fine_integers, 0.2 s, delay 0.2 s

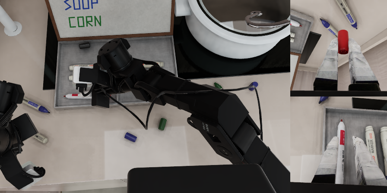R 355 203 61, 9 83 -55, 99 -3 12, 24. L 223 316 132, 27 16 -95, -50 87 0, 15. Camera 99 39 684, 35 -1 -94, -3 -100 0
35451,20317,6057,-16257,-16912,-10038,2357,22280,31568,13250,-7283,27344,1165,1483

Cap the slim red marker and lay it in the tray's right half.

35399,20340,5750,-16286,-16922,-9979,2342,22282,31562,13241,-7276,27347,1170,0
